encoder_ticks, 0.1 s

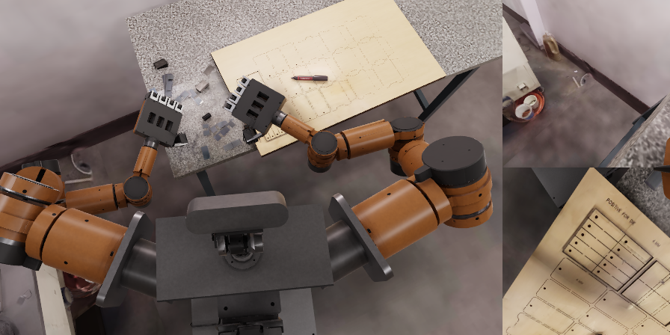R joints 139 -79 12 94 -37 -51 -112, 390 -33 107, 13 -3 -99, -96 -27 -11, 48, tips -96 -75 148, -102 -123 151, -78 -140 150, -37 -90 44, -19 -109 35. L joints -99 -70 -32 100 -105 63 -64, 447 248 20, 23 32 -92, 93 21 31, 43, tips -93 78 145, -98 119 151, -74 136 149, -37 90 43, -19 109 34. Camera -159 -22 1264, 31 -1 -95, -9 -100 -1
3625,1150,2185,3123,1622,1469,776,48,-96,-75,148,-102,-123,151,-78,-140,150,-37,-90,44,-19,-109,35,925,1251,1678,3182,855,2766,1316,43,-93,78,145,-98,119,151,-74,136,149,-37,90,43,-19,109,34

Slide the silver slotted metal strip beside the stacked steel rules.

3625,1150,2185,3123,1622,1469,776,46,-96,-75,148,-102,-123,151,-78,-140,150,-37,-90,43,-19,-109,35,919,1264,1671,3180,847,2757,1307,42,-93,78,144,-99,119,151,-74,136,149,-37,91,43,-19,109,34
